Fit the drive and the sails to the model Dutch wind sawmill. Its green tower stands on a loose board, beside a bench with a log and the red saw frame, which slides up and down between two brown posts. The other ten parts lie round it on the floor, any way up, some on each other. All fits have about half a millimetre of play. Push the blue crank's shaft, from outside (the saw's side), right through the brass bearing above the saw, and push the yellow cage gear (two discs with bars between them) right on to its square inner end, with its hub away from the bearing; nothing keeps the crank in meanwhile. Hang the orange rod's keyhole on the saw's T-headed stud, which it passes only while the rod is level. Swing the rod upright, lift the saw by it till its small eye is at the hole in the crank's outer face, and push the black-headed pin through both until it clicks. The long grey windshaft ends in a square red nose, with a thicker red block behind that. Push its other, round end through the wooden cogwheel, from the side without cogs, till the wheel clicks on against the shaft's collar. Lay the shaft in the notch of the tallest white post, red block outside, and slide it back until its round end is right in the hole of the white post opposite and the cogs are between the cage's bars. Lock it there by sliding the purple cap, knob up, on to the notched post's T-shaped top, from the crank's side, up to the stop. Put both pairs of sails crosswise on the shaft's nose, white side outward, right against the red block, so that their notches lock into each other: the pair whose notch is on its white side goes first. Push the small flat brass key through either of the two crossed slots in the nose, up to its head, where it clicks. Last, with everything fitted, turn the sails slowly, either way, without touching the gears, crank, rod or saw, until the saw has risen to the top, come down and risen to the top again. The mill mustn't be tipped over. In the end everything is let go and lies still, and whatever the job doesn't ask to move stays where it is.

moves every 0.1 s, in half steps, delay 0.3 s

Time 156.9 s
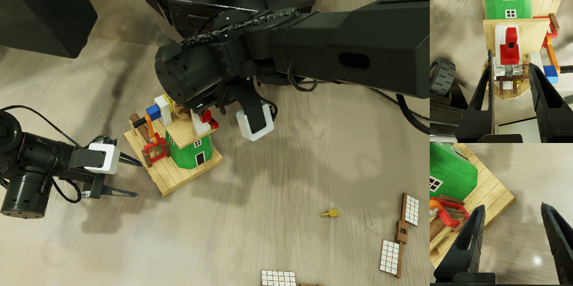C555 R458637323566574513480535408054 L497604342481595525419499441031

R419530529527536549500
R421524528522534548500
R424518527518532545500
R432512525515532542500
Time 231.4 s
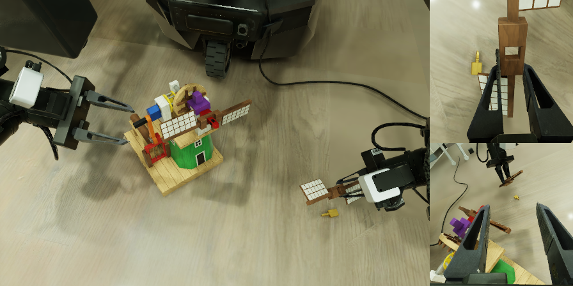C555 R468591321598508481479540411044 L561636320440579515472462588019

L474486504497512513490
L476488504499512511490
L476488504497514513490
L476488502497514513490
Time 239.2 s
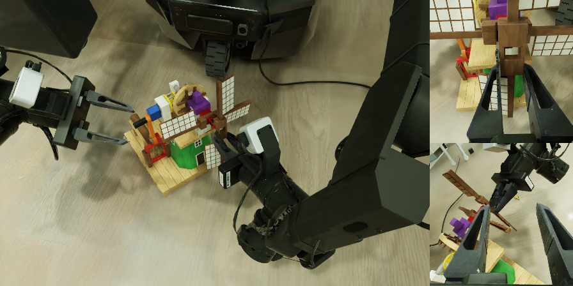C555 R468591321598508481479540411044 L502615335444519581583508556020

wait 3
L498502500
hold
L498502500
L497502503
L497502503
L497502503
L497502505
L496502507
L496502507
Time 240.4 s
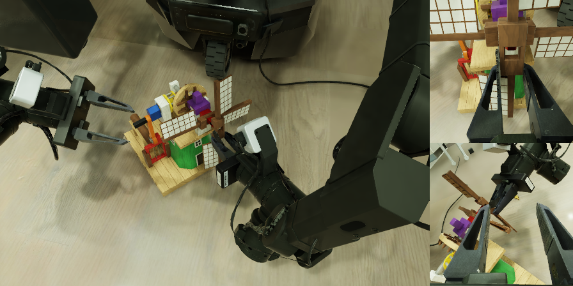C555 R468591321598508481479540411044 L501615335444519580583508556020

L496502509
L496502509
L500500500
hold
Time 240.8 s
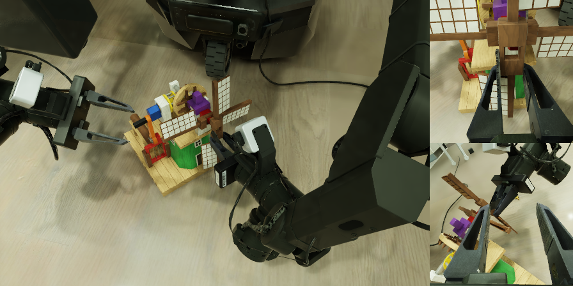C555 R468591321598508481479540411044 L501615335443520580582508556020

hold
hold
hold
L500500502
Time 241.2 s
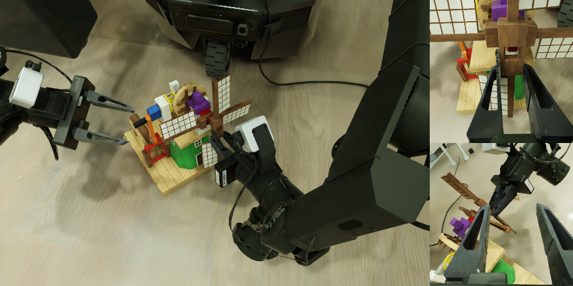C555 R468591321598508481479540411044 L501615335444519580583507556020

L503498505
L503498505
L500502502
hold
L497502497
L498502499
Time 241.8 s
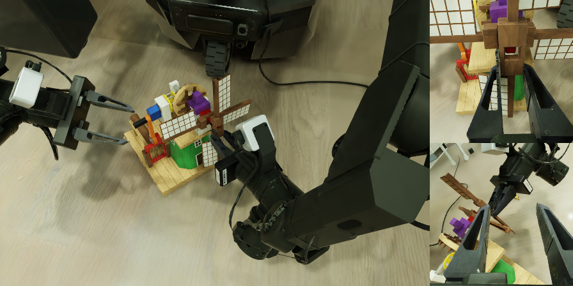C555 R468591321598508481479540411044 L501615336444519580583507556020

L496500499
L496498499
L498498500
L500496502
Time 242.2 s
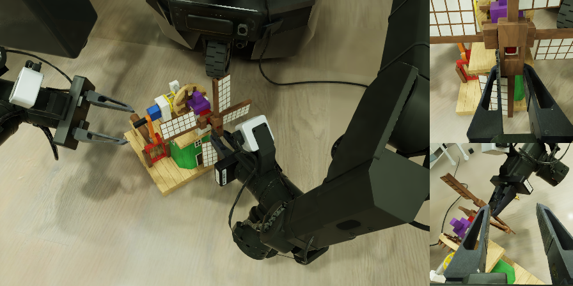C555 R468591321598508481479540411044 L501615336444519581583507556020

L501498504
L503502503
L500502502
L500502498
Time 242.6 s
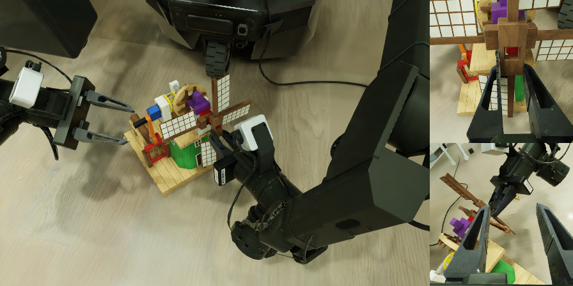C555 R468591321598508481479540411044 L501615336444519580583508556020

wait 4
L498502500
L497502503
L496502507
L496502507
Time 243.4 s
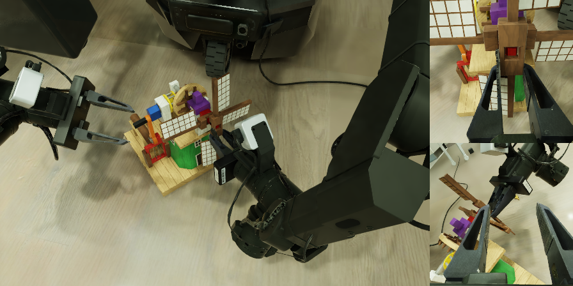C555 R468591321598508481479540411044 L501615336444519580583508556020

L493502506
L493502506
L493502506
L495504505
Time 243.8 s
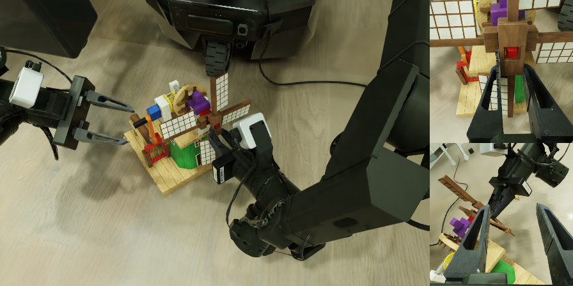C555 R468591321598508481479540411044 L500615337444519580583508556020

L495502503
L495502503
L493504506
L493504506
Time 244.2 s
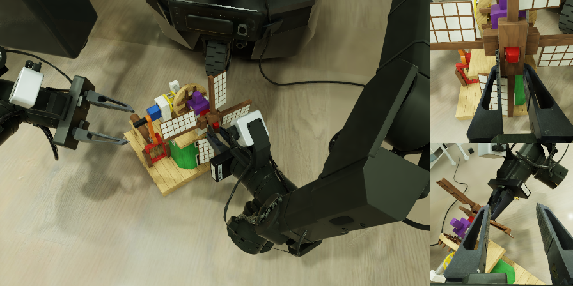C555 R468591321598508481479540411044 L499616338444519580583508556020

L492504508
L493502506
L495502505
L495502505
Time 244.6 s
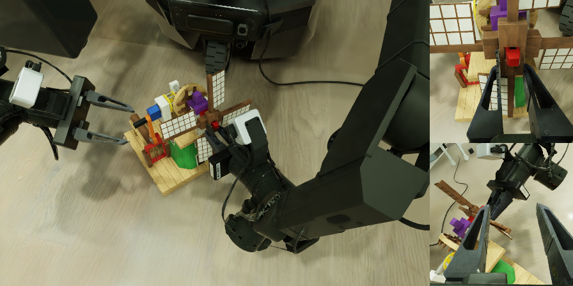C555 R468591321598508481479540411044 L498616340444519580583508556020

L493504506
L493504506
L495502503
L500500500
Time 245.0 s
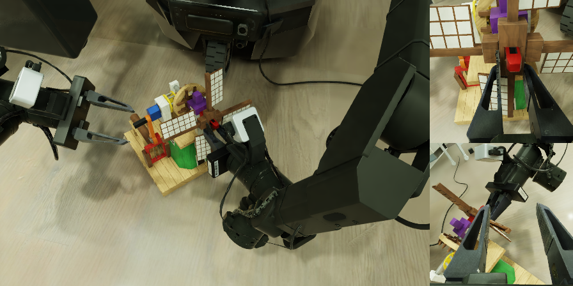C555 R468591321598508481479540411044 L498616340444519580583508556020

hold
hold
hold
L500500500500500500514
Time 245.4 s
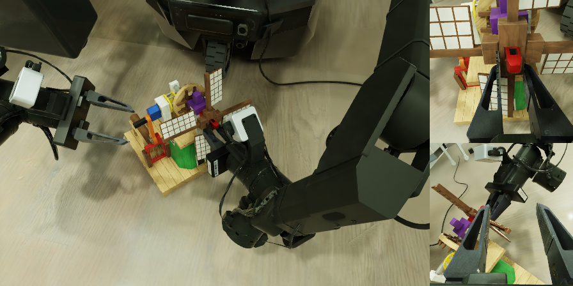C555 R468591321598508481479540411044 L498616340444519580582508556020

L500500500500500500512
L500500500500500500509
hold
hold
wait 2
